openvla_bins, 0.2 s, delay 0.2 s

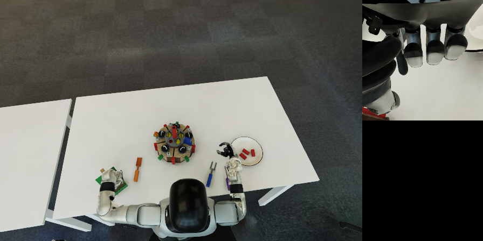R 209 155 1141, -74 -2 67, -51 67 -54, 31, tips -13 -75 136, -14 -119 135, 2 -82 86, 16 -84 82, 28 -86 76. L -338 330 1093, 29 13 95, -90 37 22, 30, tips 15 75 136, 13 119 134, 17 82 84, 30 83 78, 44 87 71. Camera 1121, -2 -56 -83

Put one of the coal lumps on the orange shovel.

128 128 128 128 128 128 111 128 128 128 128 128 128 128 128 128 128 128 128 128 128 128 128 128 128 128 128 128 93 128 128 128 128 128 128 128 128 128 128 128 128 128 128 128
